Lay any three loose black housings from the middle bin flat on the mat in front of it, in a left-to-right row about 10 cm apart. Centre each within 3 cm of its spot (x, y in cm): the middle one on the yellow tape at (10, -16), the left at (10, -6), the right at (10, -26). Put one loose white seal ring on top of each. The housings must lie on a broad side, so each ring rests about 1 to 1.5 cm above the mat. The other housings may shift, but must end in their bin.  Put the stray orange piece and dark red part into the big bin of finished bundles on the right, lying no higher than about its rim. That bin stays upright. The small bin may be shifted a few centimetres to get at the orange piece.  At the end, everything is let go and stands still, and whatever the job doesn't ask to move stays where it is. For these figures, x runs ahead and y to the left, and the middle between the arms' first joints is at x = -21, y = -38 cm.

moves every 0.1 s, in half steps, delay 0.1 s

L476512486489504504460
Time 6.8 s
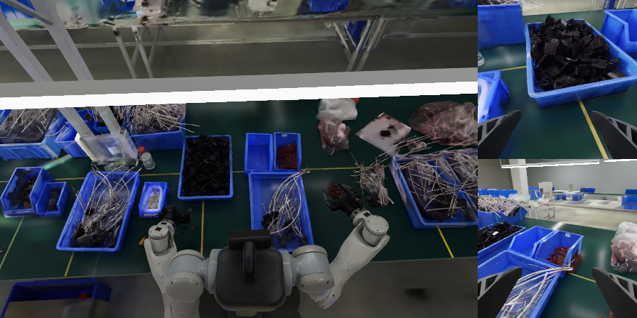C556 R599760384459528587590499543083e578785284 L424794377517558580598501478083e440782257

L450522471481506507460
L437528465476506508468
L440530463474506508488
L438530463474506508500
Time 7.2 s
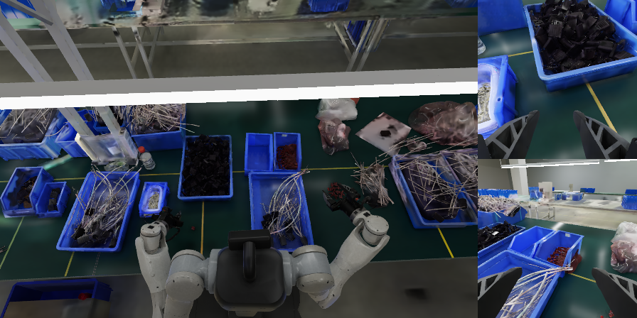C556 R599760384459528587590499543083e578785284 L415798372518569570596502474040e429778256

L439530465476506508500
L439530465476506508500
L440528463474506508500
L438528463474506510500
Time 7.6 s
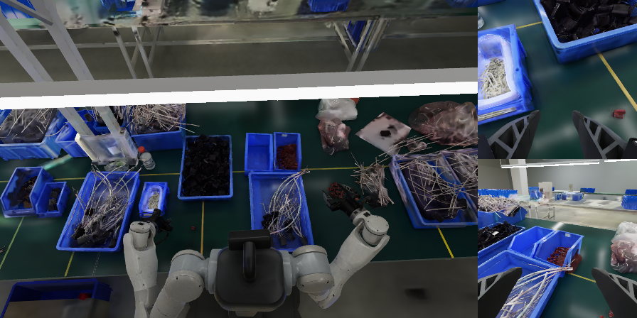C556 R599760384459528587590499543083e578785284 L403803364517581557595503468038e416771255

L438528463474506510500
L438528463476506508500
L438528463476506508500
L438528463474506508500
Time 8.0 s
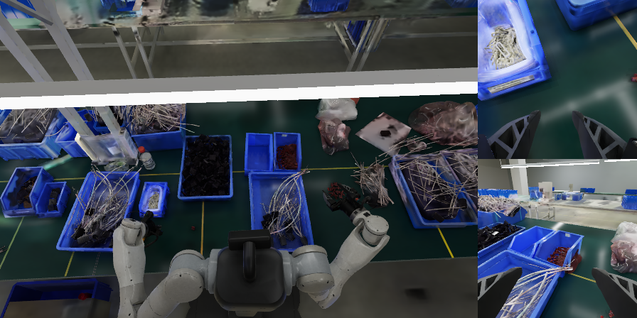C556 R599760384459528587590499543083e578785284 L391808357514590541593503463038e405761256

L440526463476506508500
L447526466479506506500
L464520475485504505500e470458509
L475520483489504504500e477464506
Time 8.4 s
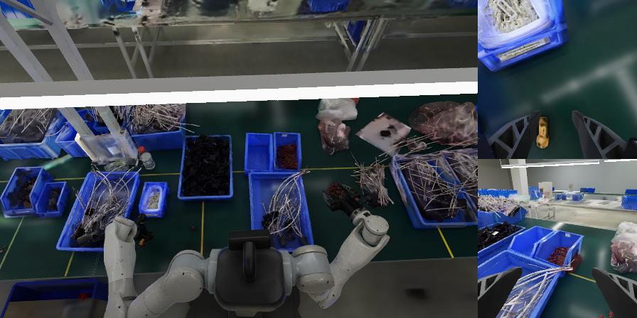C556 R599760384459528587590499543083e578785284 L380813351510596527591502459038e398753259

L478524484489502502500
L480524486491502503500
L483518491493502503500
L487514494
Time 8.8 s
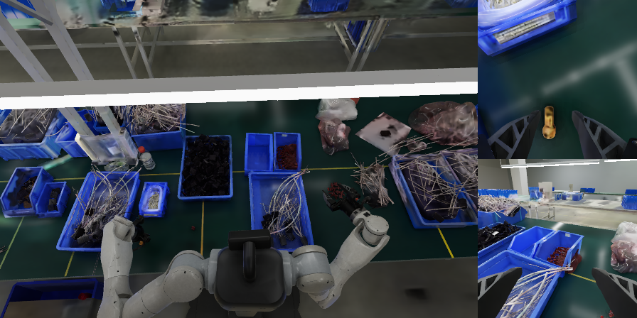C556 R599760384459528587590499543083e578785284 L376817348509598520590501457038e394749260

L489512494496500501500
L491510494e491484505
L492508497498502502500e489482504
L491508494
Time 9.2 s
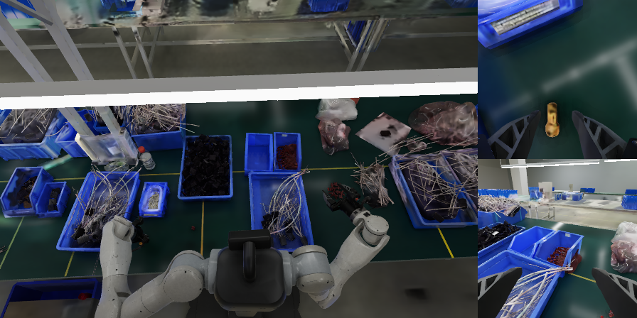C556 R599760384459528587590499543083e578785284 L374819347508598518590500456038e393747261

L493508495496500501500
L493508495
L496504499
hold
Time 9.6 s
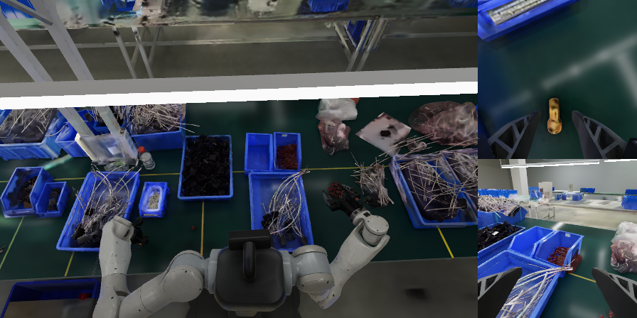C556 R599760384459528587590499543083e578785284 L373821346508598516590500456038e392746262

hold
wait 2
L496504497493502505500
L495506495486504508500
L493506495484504507500
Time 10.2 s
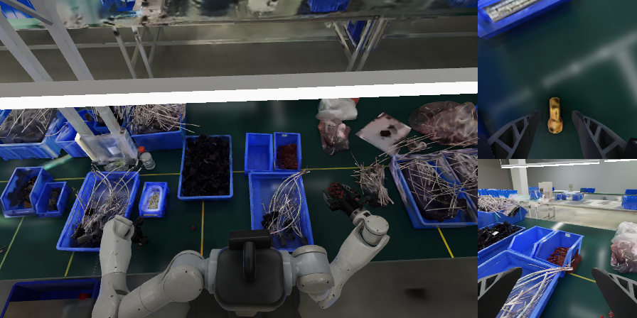C556 R599760384459528587590499543083e578785284 L373821346506599513589500455038e391745263

L495508493484502507500
L497506493489502506500
L499506496493502503500
L496508497493500503500
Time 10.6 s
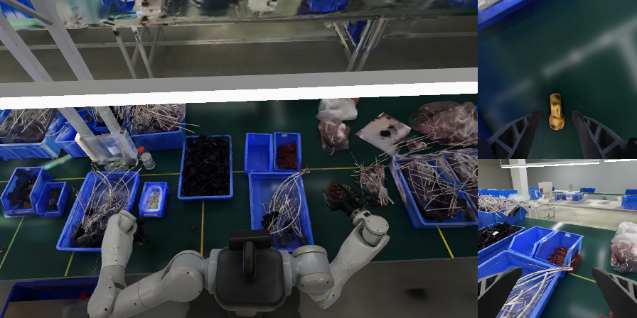C556 R599760384459528587590499543083e578785284 L372823345502600504588500453038e388741268

L496510497493500503500
L498508500
L498510498
L498510500
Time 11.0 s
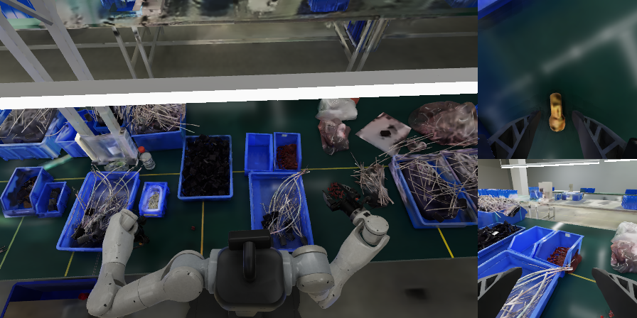C556 R599760384459528587590499543083e578785284 L371824344500600500588500453038e388740270

L500510500e497496506
L502508498
L499510496
L501512496
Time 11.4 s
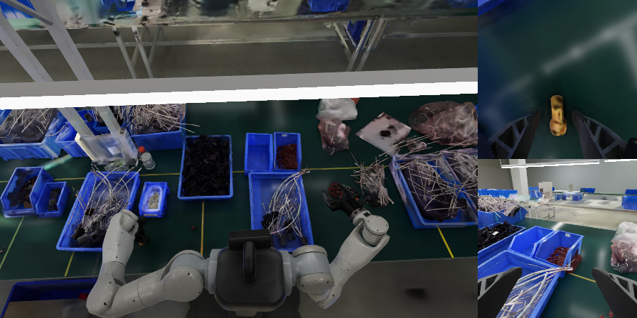C556 R599760384459528587590499543083e578785284 L371826345500600501588500453038e387740270

L500510500
L502508500
L500508498
L500508498
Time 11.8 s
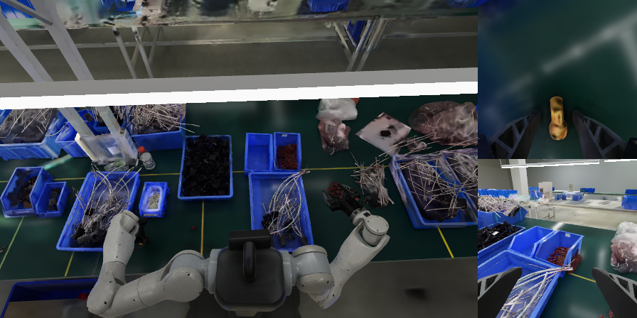C556 R599760384459528587590499543083e578785284 L371828345500600500588500453038e387741271

L502508498
L503512496
L500500500
L500500500500500500500
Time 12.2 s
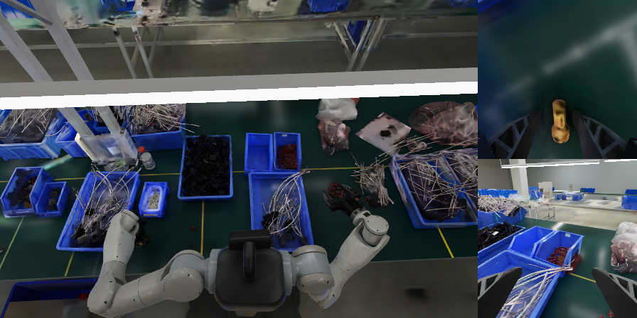C556 R599760384459528587590499543083e578785284 L371828346500600501588501453038e387741271

hold
hold
hold
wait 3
L500500500500500500462
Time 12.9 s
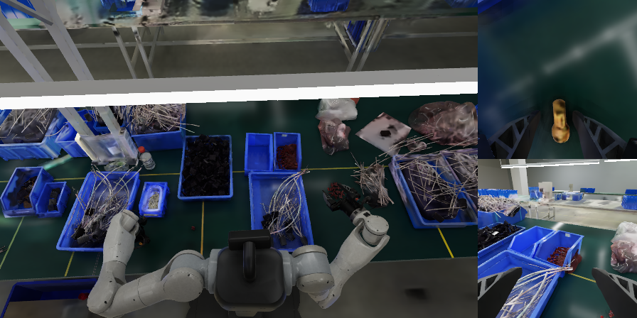C556 R599760384459528587590499543083e578785284 L371828346500600501588501453038e387741271

L500500500500500500462
L500500500500500500477
L500500500500500500489
L500500500500500500489
